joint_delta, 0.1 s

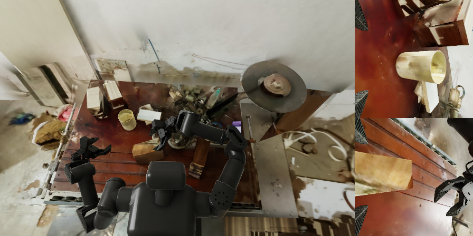R joints -82 -28 77 -107 -53 46 48, 347 131 184, -29 66 -69, 94 33 -8, 95. L joints 17 21 45 -132 -2 55 -68, 384 430 111, 76 -33 -56, -39 -92 2, 95. Camera -81 -49 1307, 49 2 -87, 5 -100 1

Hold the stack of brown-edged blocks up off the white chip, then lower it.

R512517507504504500483500 L506505501500508501507500
